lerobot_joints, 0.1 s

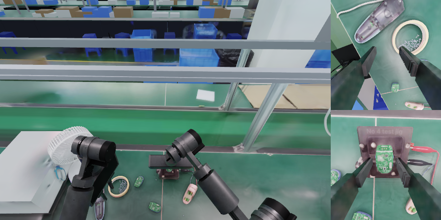R joints 135 -112 -122 -64 -5 93 38, 522 -18 73, 40 1 -92, 0 -100 -1, 39. L joints -94 -120 119 -113 30 127 -85, 402 226 86, 0 0 -100, 94 -33 0, 38. Torso joints 666. Base. Camera 144 0 742, 76 0 -65, 0 -100 0
{"right_j1.pos": 135.3, "right_j2.pos": -112.1, "right_j3.pos": -122.2, "right_j4.pos": -63.5, "right_j5.pos": -5.1, "right_j6.pos": 93.1, "right_j7.pos": 37.9, "right_grip.pos": 43, "left_j1.pos": -93.8, "left_j2.pos": -119.6, "left_j3.pos": 118.9, "left_j4.pos": -112.8, "left_j5.pos": 30.3, "left_j6.pos": 127.5, "left_j7.pos": -84.9, "left_grip.pos": 41, "t1.pos": 665.8, "forward.pos": 0.0, "left.pos": 0.0, "turn_left.pos": 0.0}

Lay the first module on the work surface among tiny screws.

{"right_j1.pos": 135.3, "right_j2.pos": -112.1, "right_j3.pos": -122.2, "right_j4.pos": -63.5, "right_j5.pos": -5.1, "right_j6.pos": 93.0, "right_j7.pos": 37.9, "right_grip.pos": 42, "left_j1.pos": -93.8, "left_j2.pos": -119.6, "left_j3.pos": 118.9, "left_j4.pos": -112.8, "left_j5.pos": 30.3, "left_j6.pos": 127.5, "left_j7.pos": -84.9, "left_grip.pos": 40, "t1.pos": 665.8, "forward.pos": 0.0, "left.pos": 0.0, "turn_left.pos": 0.0}
